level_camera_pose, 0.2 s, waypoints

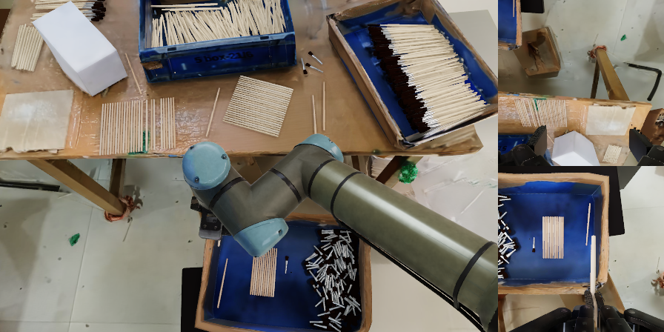R -63 815 215, 1 100 1, -100 0 10, 5. L -418 500 149, -6 87 48, -99 -1 -11, 88. Camera 1177, 0 92 38, 100 0 0
R484704304501600501400500510005 L395625287494587548401499489088

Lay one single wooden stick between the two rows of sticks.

R472684341500600501401500510000
